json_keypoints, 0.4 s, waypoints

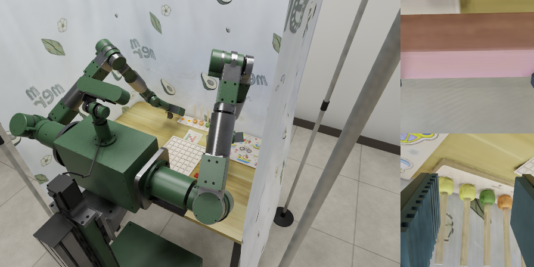R 480 -189 126, 59 39 -70, -55 84 0, 33. L 649 151 63, 71 0 -70, 0 100 0, 59. Camera -395 -529 997, 66 34 -67, 46 -89 0
{"right": {"points": [408.7, -236.0, 210.8, 494.5, -211.4, 126.3, 465.6, -167.5, 126.1]}, "left": {"points": [563.4, 151.1, 147.0, 648.8, 190.7, 62.8, 648.6, 111.5, 62.5]}}

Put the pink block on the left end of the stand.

{"right": {"points": [408.8, -236.1, 210.7, 494.6, -211.4, 126.3, 465.7, -167.7, 126.1]}, "left": {"points": [573.7, 107.9, 127.0, 658.5, 129.5, 42.7, 659.5, 91.0, 42.5]}}
